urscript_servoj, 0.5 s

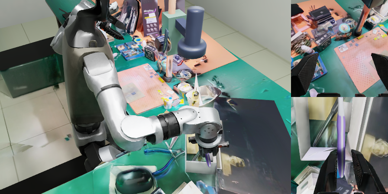R joints -15 -74 7 1 -5 23 72, 251 -318 70, 22 8 -97, 93 -32 18, 20. L joints 20 39 71 -47 -19 71 -80, 168 275 174, 75 -33 -57, -38 -93 4, 82. Camera -66 -723 731, 23 71 -67, 95 -32 -2
servoj([-0.2573, -1.2878, 0.1189, 0.0127, -0.0916, 0.3973, 1.2559]) # right
rq_move(191) # right
servoj([0.3569, 0.6796, 1.2416, -0.8289, -0.3293, 1.2442, -1.3978]) # left
rq_move(0) # left

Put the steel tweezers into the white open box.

servoj([-0.2226, -1.3290, 0.0341, -0.1429, -0.0332, 0.5673, 1.2965]) # right
rq_move(216) # right
